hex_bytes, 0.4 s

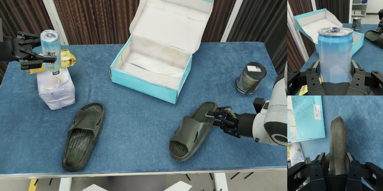R 245 749 369, -66 60 46, 50 80 -33, 40. L -302 573 526, 85 42 32, 32 7 -95, 53. Camera 821, 0 85 53, 100 0 0

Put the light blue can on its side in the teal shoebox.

7FB90773F7FF7F57F94018D580BA587C15AB902D96
